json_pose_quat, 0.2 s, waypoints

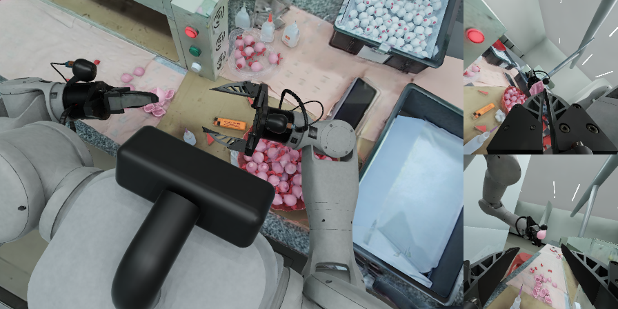R 253 103 239, -29 93 20, 93 23 28, 82. L 216 209 266, 47 -88 8, -57 -23 79, 4. Camera 46 -49 875, 22 11 -97, 45 -89 0
{"right": {"position": [0.253, 0.103, 0.239], "rotation": [0.551, -0.295, -0.558, -0.546], "gripper": 0.082}, "left": {"position": [0.216, 0.209, 0.266], "rotation": [0.619, 0.675, -0.056, 0.398], "gripper": 0.004}}

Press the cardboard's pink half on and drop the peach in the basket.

{"right": {"position": [0.247, 0.149, 0.246], "rotation": [0.569, -0.247, -0.564, -0.546]}, "left": {"position": [0.215, 0.208, 0.267], "rotation": [0.620, 0.674, -0.054, 0.398], "gripper": 0.000}}
